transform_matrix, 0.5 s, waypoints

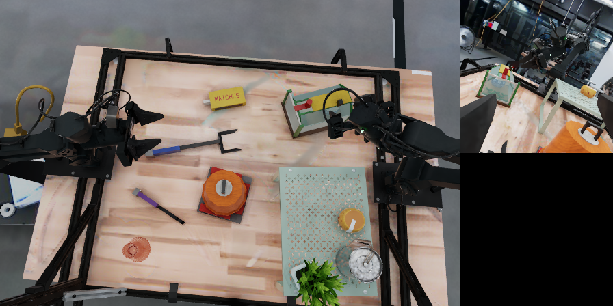R 173 -273 150, 67 30 -68, -39 92 2, 80. L 46 223 228, 20 -98 8, -89 -15 43, 80. Camera -200 25 1005, 25 2 -97, 9 -100 1
right matrix: -0.638 -0.387 0.666 0.173 -0.251 0.922 0.296 -0.273 -0.728 0.022 -0.685 0.150; gripper: 0.080
left matrix: 0.407 -0.891 0.201 0.046 0.162 -0.146 -0.976 0.223 0.899 0.430 0.085 0.228; gripper: 0.080

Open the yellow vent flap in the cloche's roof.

right matrix: -0.663 -0.352 0.661 0.179 -0.245 0.936 0.252 -0.280 -0.708 0.005 -0.706 0.147; gripper: 0.076
